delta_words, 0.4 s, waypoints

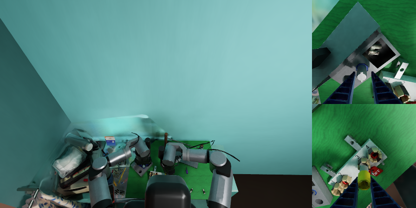R 55 1101 397, 0 100 0, 59 0 -81, 22. L -112 1145 470, 0 100 0, 100 0 10, 31. Camera 1267, -1 71 71, 100 2 0

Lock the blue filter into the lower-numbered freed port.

R right 0 tipaway 0 close 22 L left 2 down 2 tipaway 0 close 31
